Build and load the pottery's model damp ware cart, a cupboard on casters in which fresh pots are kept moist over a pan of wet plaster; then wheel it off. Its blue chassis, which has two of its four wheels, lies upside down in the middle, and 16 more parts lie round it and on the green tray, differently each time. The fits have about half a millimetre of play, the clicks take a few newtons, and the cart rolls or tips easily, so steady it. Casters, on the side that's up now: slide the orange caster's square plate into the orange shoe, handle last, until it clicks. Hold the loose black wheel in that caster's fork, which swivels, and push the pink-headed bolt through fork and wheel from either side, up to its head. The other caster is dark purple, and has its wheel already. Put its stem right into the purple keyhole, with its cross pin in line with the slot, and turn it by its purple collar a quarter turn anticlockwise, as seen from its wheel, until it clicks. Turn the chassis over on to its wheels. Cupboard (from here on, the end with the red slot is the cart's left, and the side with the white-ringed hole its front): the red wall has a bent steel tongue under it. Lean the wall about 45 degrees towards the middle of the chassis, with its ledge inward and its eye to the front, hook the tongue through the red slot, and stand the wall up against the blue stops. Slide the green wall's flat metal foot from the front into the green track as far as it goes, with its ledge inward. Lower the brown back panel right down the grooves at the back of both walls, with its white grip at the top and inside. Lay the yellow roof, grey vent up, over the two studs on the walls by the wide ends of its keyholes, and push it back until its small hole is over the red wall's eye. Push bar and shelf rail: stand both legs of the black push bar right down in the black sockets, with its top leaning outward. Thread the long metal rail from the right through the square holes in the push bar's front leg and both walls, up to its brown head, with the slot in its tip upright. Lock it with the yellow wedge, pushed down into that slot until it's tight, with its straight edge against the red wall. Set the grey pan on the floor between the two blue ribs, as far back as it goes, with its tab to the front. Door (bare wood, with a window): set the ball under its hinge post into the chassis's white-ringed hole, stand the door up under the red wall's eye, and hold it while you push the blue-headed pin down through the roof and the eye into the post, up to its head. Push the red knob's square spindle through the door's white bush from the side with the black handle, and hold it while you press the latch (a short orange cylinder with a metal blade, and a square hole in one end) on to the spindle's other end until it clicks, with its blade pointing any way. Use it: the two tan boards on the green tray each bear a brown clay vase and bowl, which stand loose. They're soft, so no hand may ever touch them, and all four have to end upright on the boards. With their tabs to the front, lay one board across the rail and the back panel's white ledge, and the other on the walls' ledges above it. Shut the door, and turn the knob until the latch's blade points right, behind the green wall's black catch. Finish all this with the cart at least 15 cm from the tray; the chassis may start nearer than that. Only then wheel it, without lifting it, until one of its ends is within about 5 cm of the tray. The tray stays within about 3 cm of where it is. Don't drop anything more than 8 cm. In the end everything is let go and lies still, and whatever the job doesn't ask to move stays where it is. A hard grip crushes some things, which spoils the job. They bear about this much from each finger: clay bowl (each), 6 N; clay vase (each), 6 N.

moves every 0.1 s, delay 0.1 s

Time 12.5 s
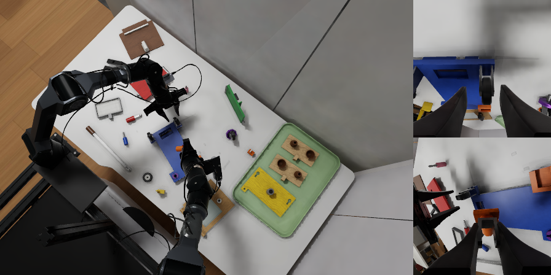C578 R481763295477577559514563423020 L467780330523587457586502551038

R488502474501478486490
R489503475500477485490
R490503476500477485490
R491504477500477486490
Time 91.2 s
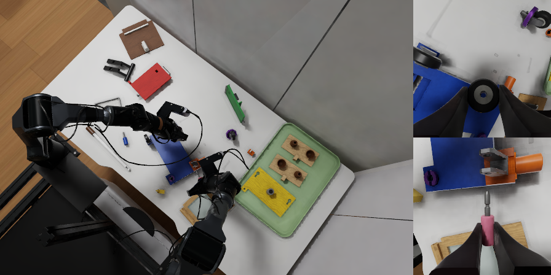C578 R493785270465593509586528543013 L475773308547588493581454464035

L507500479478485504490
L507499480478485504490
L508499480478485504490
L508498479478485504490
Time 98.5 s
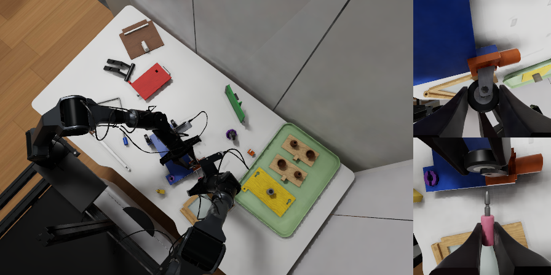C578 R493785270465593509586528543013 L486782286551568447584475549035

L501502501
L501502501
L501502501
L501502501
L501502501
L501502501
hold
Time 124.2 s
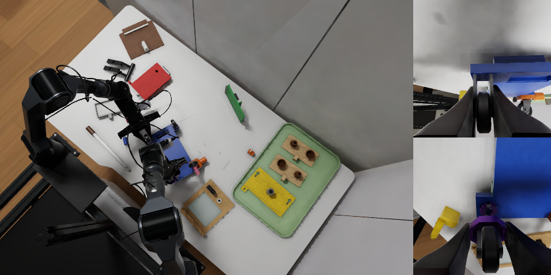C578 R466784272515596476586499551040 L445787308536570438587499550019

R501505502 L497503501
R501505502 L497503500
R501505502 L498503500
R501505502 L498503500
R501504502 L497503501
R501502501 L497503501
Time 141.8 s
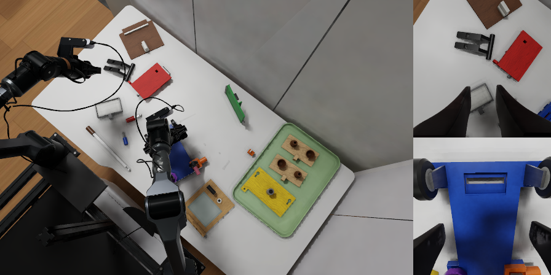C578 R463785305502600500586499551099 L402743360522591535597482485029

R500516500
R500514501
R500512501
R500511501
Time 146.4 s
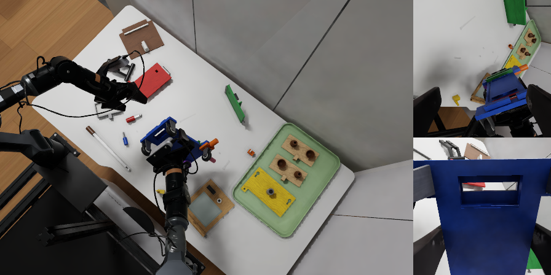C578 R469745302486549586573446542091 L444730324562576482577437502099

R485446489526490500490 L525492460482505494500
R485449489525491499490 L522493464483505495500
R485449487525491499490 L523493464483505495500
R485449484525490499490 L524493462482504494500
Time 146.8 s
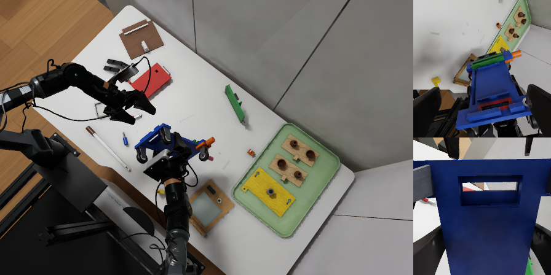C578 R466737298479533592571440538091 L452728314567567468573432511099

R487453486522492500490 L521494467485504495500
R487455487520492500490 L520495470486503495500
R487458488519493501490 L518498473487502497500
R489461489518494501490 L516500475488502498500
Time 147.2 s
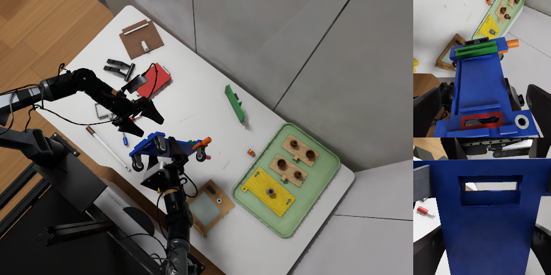C578 R463731293473521594569436534091 L459725304570556456568430520099

R489463490517494501490 L514503478490502499500
R491465491515495500490 L511505482492501499500
R492467492514495499490 L509506485494501500500
R493468493514496499490 L507506487495501500500
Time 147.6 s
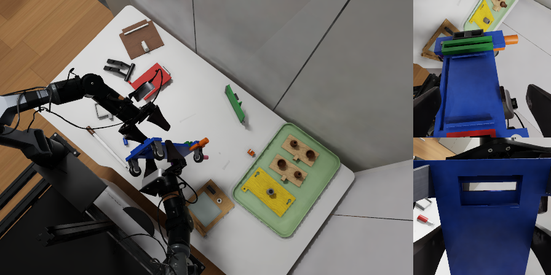C578 R462727290470514594568435532091 L463724299572550451566430526099

R493469494513496500490 L507506488496502501500
R493470496512497500490 L506507489497502501500
R494471498511497500490 L506508490
R495472498511497500490 L506508491
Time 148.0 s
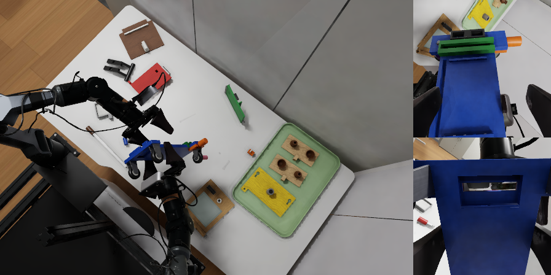C578 R461726289469512594568433531091 L465725297572548450566431528099

R495473498511497500490 L504506492
R495473498511497500490 L502505493
R495473498511497500490 L501504494
R495474499510498500490 L500504494
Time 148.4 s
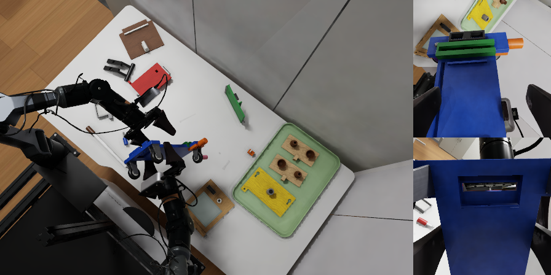C578 R461726289468512594568433531091 L467726296572548450566430529099

R495474499510498500490 L500504495
R495474499510498500490 L500504495
R496474499510498500490 L500504495
R496474499510498500490 L500504495
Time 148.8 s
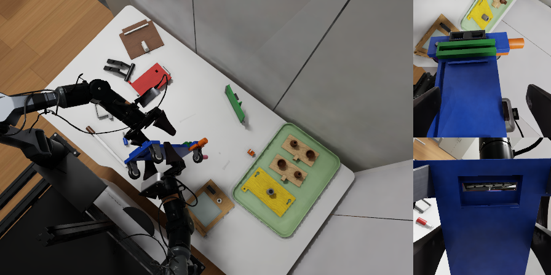C578 R461726289468511594567433531091 L467726296572548450566430529099

R496474499510498500490 L500503495
R495474499510498500490 L500503495
R495474499510498500490 L500503495
R496477499509498501490 L500503495
R496479499508498501490 L500503495
R497480499507498501490 L500503496
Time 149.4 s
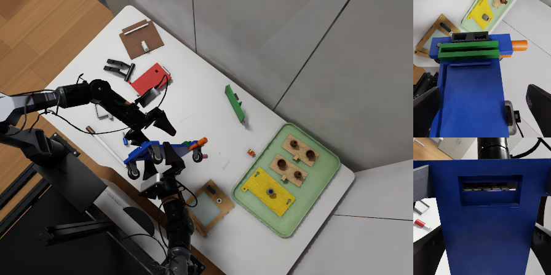C578 R461725289468510594567432530091 L467726296572548450566431528099

R497481500507498501490 L500502497
R497481499507498501490 L499501497
R496481499507498500490 L499500497
R496481500507498500490 L499500498
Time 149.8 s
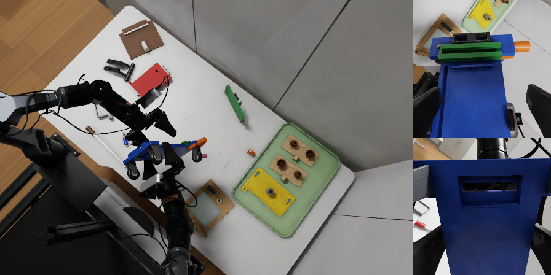C578 R461724289467509594567432530091 L467727295572548449567431529099

R496481500507498500490 L499500498
R496481500507498500490 L499500498
R497481500507499500490 L499500498
R497481500507499500490 L499500498
R497483500506499500490 L499500498
R498484500506499500490 L499500498
R498485500506499501490
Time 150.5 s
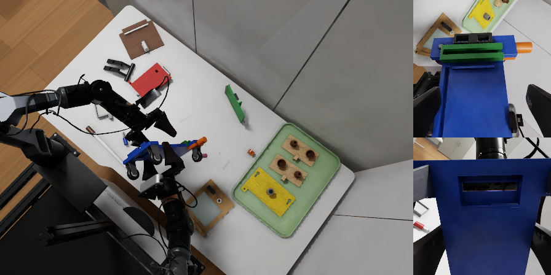C578 R461724289467508594567432529091 L467727295572548449567431529099

R498485500505499501490
R498485500505499500490
R499486501505499500490
R499487501505499500490
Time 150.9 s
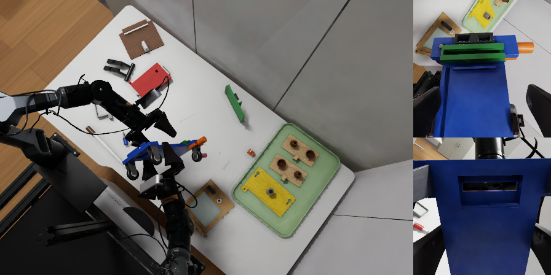C578 R460723288467507594567432529091 L467727295571548449567431528099

R498487500504499500490
R497487500504499501490
R498487501504499501490 L503508497498500500500
R499488501504499500490 L506515493497501500500
R499488501504499500490 L509521491496501500500
R498488500504499500490 L510521491496500500500
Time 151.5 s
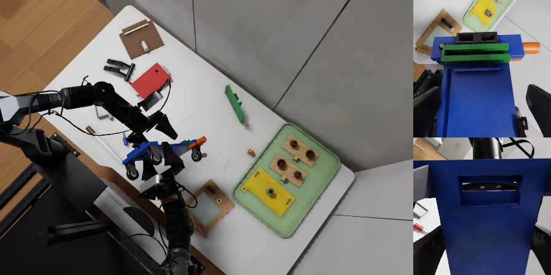C578 R460723288467507594567432529091 L468728294571547447567431529099

R498488501504499500490 L508515495
R498488501504500500490 L509510497
R498488501504500500490 L510508497
R500488501504500500490 L510507497
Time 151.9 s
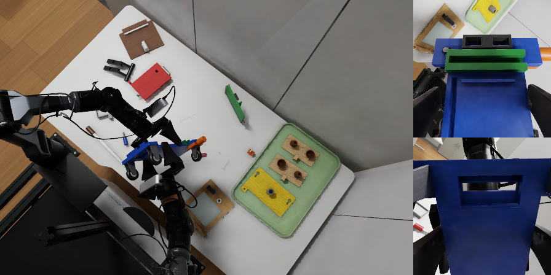C578 R460723288467507594567432529091 L470734290570544444567433531099

R499488501504500500490 L510506497
R499487501505499500490 L508504499
R499487501505499500490 L508504499
R499486501505499500490 L508504498
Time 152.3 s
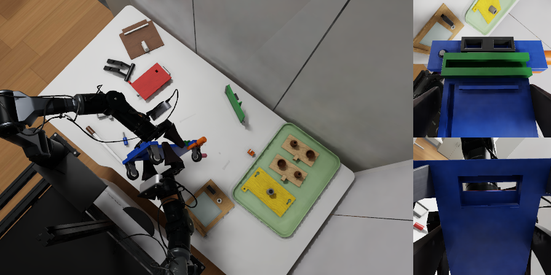C578 R460723288467508594567432529091 L473736288570544444567433532099

R498486500505499500490 L509504497
R498486500505499500490 L508503498
R498486500505499500490 L506502500501499500460
R498486501505499500490 L504500502501499500460
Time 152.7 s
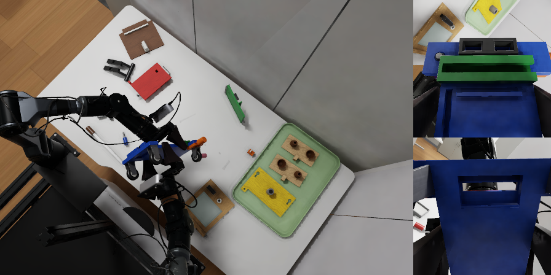C578 R460723288467508594567432529091 L475737287570544445567433532095

R498486501506499500490 L502502501501500500460
R498486501506499500490 L501502501501500500460
R498486501506499500490 L501502501501500500460
R498486501505499500490 L501502501
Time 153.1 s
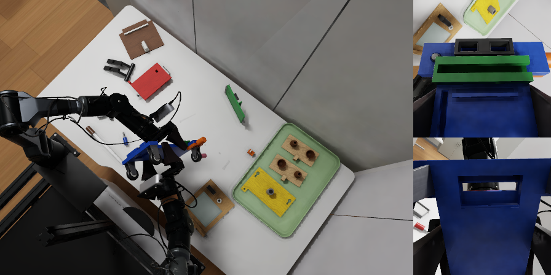C578 R460723288467508594567432529091 L475736287571544445567433532091

R498486501505499500490 L501502501
R499486501505499500490 L501502501
R499486501505499500490 L501502501
R498486501505499500490 L501502501
R498486501505499500490 L501502501
R498486501505499500490
R498486501505499500490
R498486501505499500490
R498486501505499500490
R499487501505499500490
R499488501505499500490
R499488500504499501490
R498488500504499501490 L499502500
R498489500504499501490 L499502500
R498489500504499501490 L499502500
R498489500504499501490
R498489500504499501490
R498489500504499501490
R499489500504499501490
R498488500504499501514
R498487500505499501510
R498487500505499501508
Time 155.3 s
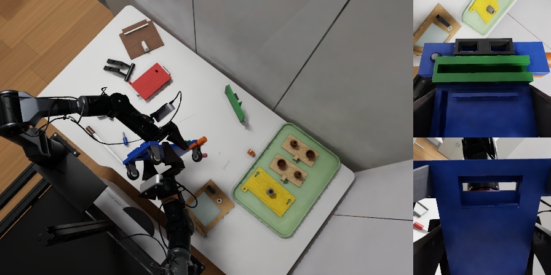C578 R460722289466506594566430528095 L476736287571544445567433532091

R501495500
R503500501498502504500 L499499498
R503500501498502503500 L499499498
R503501501498502503500 L499499498
R504501501498502503500 L499499498
R504501501498502503500 L499499498
R504501501498502503500 L499499498
R506502493500502500500 L499499499
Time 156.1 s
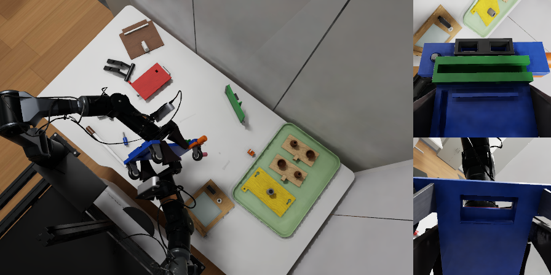C578 R459719288465503593564428526100 L476737288571545446567434534091

R507503485501502496500
R509503477501501496500
R512504475500501497500 L499501502
R513507477499502497500 L499503508
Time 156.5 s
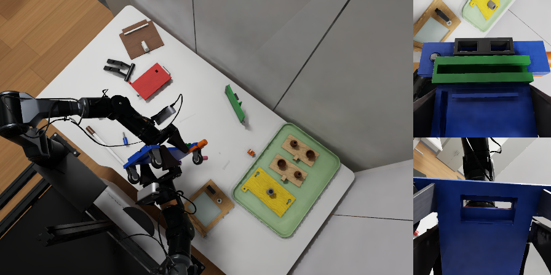C578 R459718284464501593564427525100 L476735285570543443567432532091

R511509480498502496500 L498505509501497502490
R510509484498502495500 L498505509501497503490
R509509487498502495500 L498506509501497503490
R508510489498502496500 L499506509501497503490
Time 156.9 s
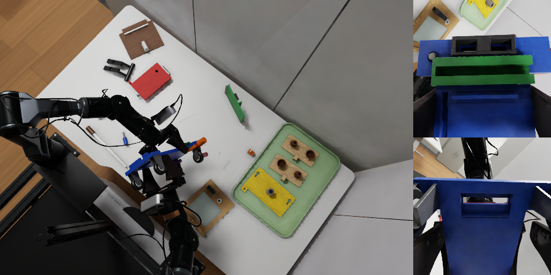C578 R462716278464499593564427523100 L475736285570543443566431530091

R505516491496501497500 L500503508499497502490
R507533494488503498500 L504486504496496498490
R510541496485504499500 L506475501495497496490
R510543496484504499500 L507473500494497495490
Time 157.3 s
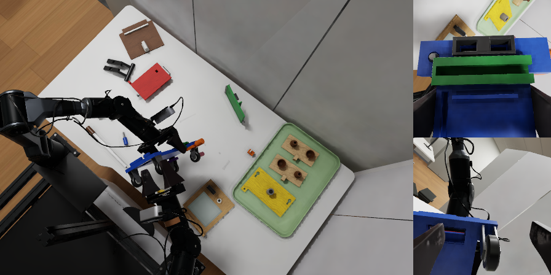C578 R462708274462488592561422515100 L473744287567551446571434525091

R510545498483505499500 L507473500494497495490
R508545500483505500500 L506473500494497496490
R509545502483505500500 L506473500494497496490
R510546504483505500500 L507473500493496496490
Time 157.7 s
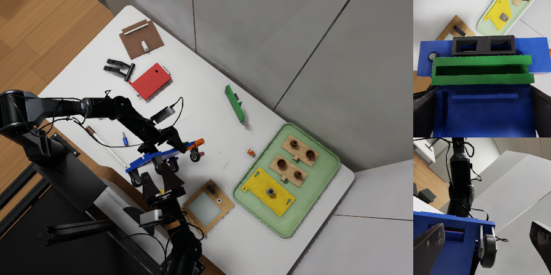C578 R462707272461488591560422515100 L473744287567551446571434525091

R510546504483505500500 L507472500493496496490
R509545504484505500500 L506472500493496496490
R509545504484505501500 L507473500493496496490
R509545504483506501500 L507473500494496496490
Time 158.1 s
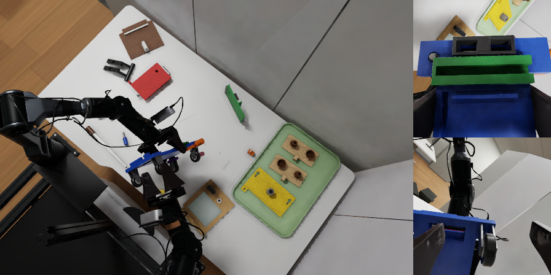C578 R462707272461488591560422516100 L473744287567551446571434525091

R509545504483506500500 L507473500493496496490
R510545505483506500500 L507472500493496496490
R511545505484506500500 L506472500493497496490
R510544504484506500500 L506472500493497496490
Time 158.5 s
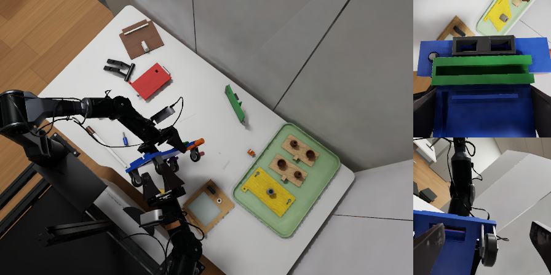C578 R462708272461489591560422516100 L473745287567551446571434525091

R510544504484506500500 L506472500493497496490
R510545504483506501500 L506472499493497496490
R510544504483506501500 L506472498493497496490
R510544504484506501500 L506472499493497496490
R510545505483506501500 L506472499493497495490
R510545505483506500500 L506472499493497495490
R510545505483506500500 L506472499493497496490
R510545505483506500500 L506472499493497496490
R510545505483506500500 L506472498493497496490
R510545505484506500500 L506472498493497496490
R511545505484506500500 L506472499493497496490
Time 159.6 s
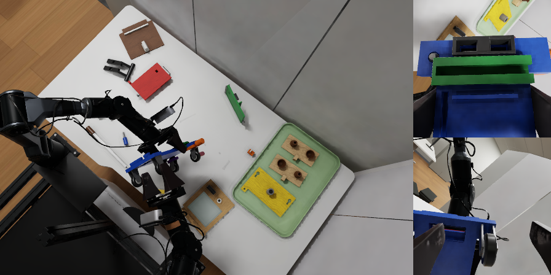C578 R462708272461489591560422516100 L473745287567551446571434525091

R510538504486505500500 L506472500493497496490
R509533504487505500500 L506472499493497496490
R508533504487505500500 L506472499493497496490
R508533504487505500500 L506472499493497496490
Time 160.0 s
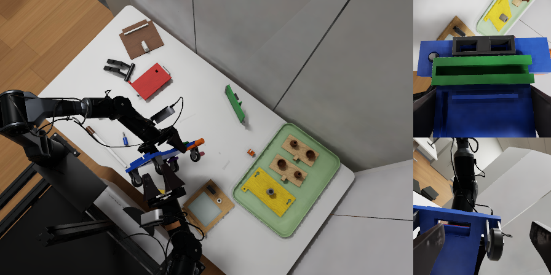C578 R462710272461491592560422517100 L473745287567551446571434525091

R509533504487505500500 L506472499493497496490
R509532504488505500500 L506472499493497496490
R509532504488505500500 L506472499493497496490
R509532504488505500500 L507475501498500494490
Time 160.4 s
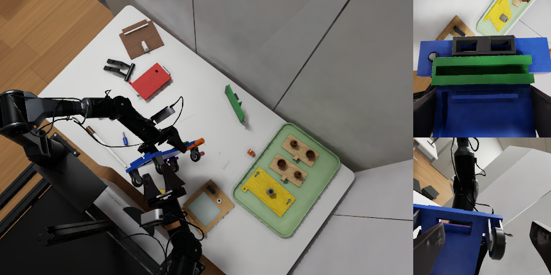C578 R462710272462491592560422518100 L473744287567551446571434526091

R509532503488505500500 L507481503503503492490
R508532503488505500500 L507490504508506492490
R508531504488505500500 L506497505511508492490
R509532504488505500500 L507500505514510491490
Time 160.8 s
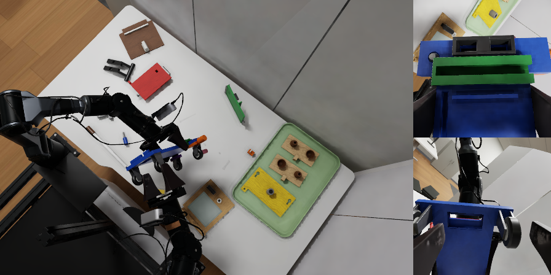C578 R462710272462491592560422518100 L476739288569547446567429523091

R509532504488505500500 L508503506516512491490
R509532504488505500500 L508504508518514490490
R509531504488505500500 L509503509519514489490
R509531504488505500500 L508503510520515489490
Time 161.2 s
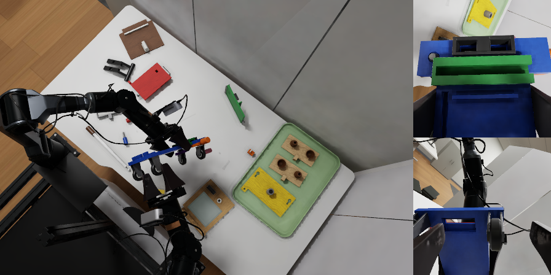C578 R462710272462491592561422518100 L478739291567549445561420502091

R509531504488505500500 L508503510520515489490
R509531504488505500500 L508501511520514489490
R509531504488505500500 L509499512519514488490
R508528503489504500500 L509498513519513488490
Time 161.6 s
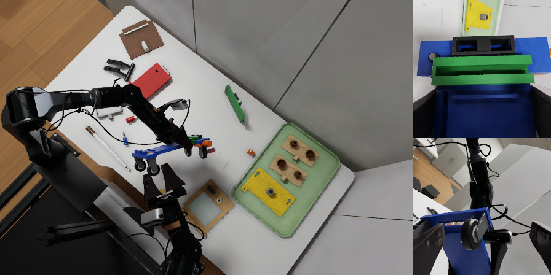C578 R463712272463493593561423519100 L481740294564553445549416476091

R506520502492503500500 L509498514518513488490
R503512501496502499500 L509498514519513488490
R502508501497501499500 L509499515519513489490
R502507501 L509500515519513489490
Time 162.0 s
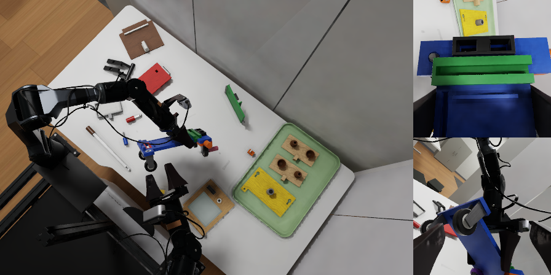C578 R464716273465499594562424522100 L484739298563555445532417454091

R502506501 L508500516519513489490
R502506501 L508501517519513489490
R502506501 L508502518519513489490
R501505501 L508503518520513489490
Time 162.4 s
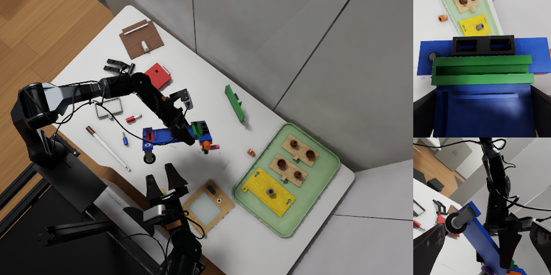C578 R464717273465499594562424522100 L486739303561558447514426435091

R502505501 L508503519520513489490
R502505501 L508504520520513490490
R501505501 L508505520520513490490
R502505501 L507506521520513490490
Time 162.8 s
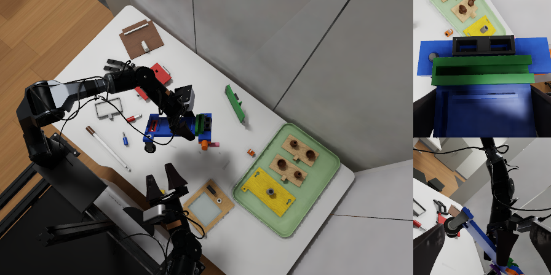C578 R464717273465499594562425523100 L488740308560562449494440420091

R502505501 L507507522520513490490
R502505501 L507509523520513490490
R502505501 L508510523520513490490
R502505501 L508513523520513490490
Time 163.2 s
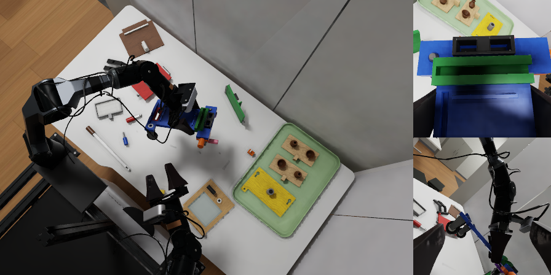C578 R464717273465499594562425523100 L489743315559566452476458412091

R502505501 L508515524520513491490
R501504501 L508524524520514491490
R501503500 L508532524520514491490
R501502500 L506525517514509493490
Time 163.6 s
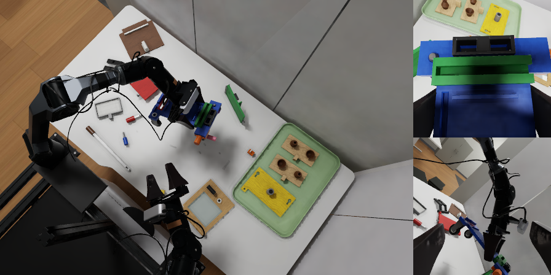C578 R464717273465500594562425523100 L491748321557569456460476412091

L505529514511505495490
L505532512509502496490
L505540511508503496490
L503544510507502497490
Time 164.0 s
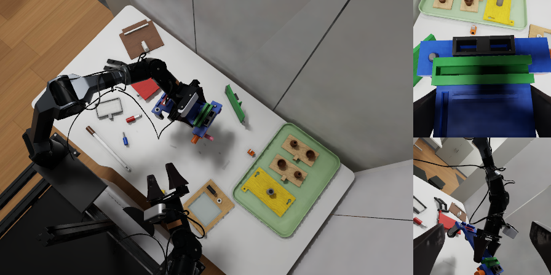C578 R464718273465501594561424523100 L491759325556571458448490415091

L502541509506501498490
L501534509505500498490
L502522508504499498490
L502517507503499498490
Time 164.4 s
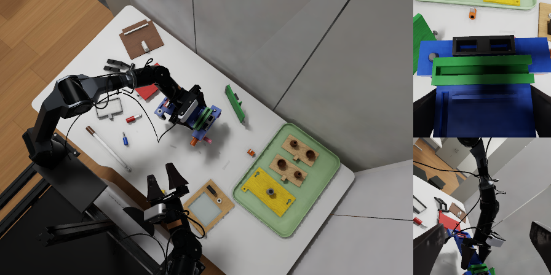C578 R464718273465501594561424523100 L490772326555573459444495417091

L502515506503499498490
L502515505502499498490
L502515504
L501513504
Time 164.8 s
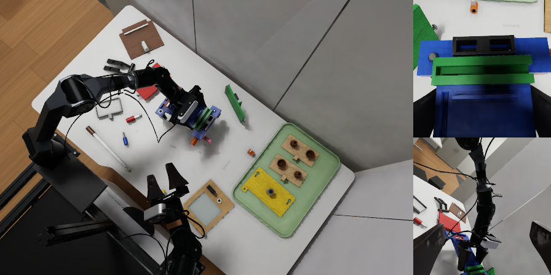C578 R464718273465501594561424523100 L491776327556572459444497417091

L501509504
L501509504
L501510504
L501511504
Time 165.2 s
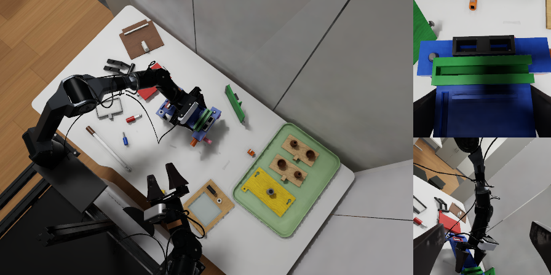C578 R464718273465501594561424523100 L491779327556572459443497418091

L500510503
L500507503
L500505503
L500505503
